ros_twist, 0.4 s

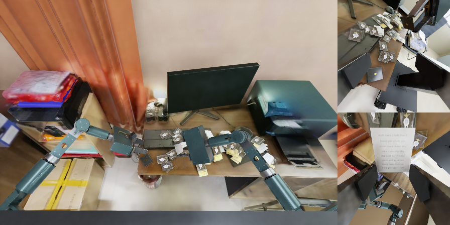R 453 -48 182, 15 73 -66, -79 -32 -53, 51. L 473 119 170, -1 -82 -57, -83 -31 46, 74. Base. Camera 108 -2 876, 63 0 -77, 0 -100 1

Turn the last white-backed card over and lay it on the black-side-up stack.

right_twist: {linear: {x: -0.006, y: 0.045, z: 0.079}, angular: {x: 0.98, y: -0.37, z: 0.38}}
right_gripper: {position: 0.046}
left_twist: {linear: {x: -0.003, y: -0.022, z: 0.071}, angular: {x: -1.13, y: 0.00, z: 0.03}}
left_gripper: {position: 0.074}
cmd_vel: {linear: {x: 0.000, y: 0.000}, angular: {z: 0.000}}
